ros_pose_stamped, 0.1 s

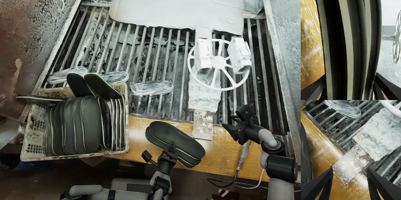R 529 -407 272, 53 47 -71, 66 -75 0, 48. L 436 -187 141, 90 -26 -36, 31 -20 93, 56. Base. Camera 347 -117 939, 37 4 -93, 6 -100 -2
right_pose: {position: {x: 0.5287, y: -0.4074, z: 0.2721}, orientation: {x: -0.865, y: -0.328, z: -0.355, w: 0.135}}
right_gripper: {position: 0.0482}
left_pose: {position: {x: 0.4360, y: -0.1866, z: 0.1412}, orientation: {x: 0.684, y: 0.458, z: 0.364, w: 0.436}}
left_gripper: {position: 0.0558}
base: {forward: 0.0000, left: 0.0000, turn_left: 0.000}

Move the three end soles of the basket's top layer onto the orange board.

right_pose: {position: {x: 0.5287, y: -0.4075, z: 0.2721}, orientation: {x: -0.865, y: -0.327, z: -0.355, w: 0.134}}
right_gripper: {position: 0.0475}
left_pose: {position: {x: 0.4259, y: -0.1832, z: 0.1014}, orientation: {x: 0.678, y: 0.468, z: 0.374, w: 0.425}}
left_gripper: {position: 0.0153}
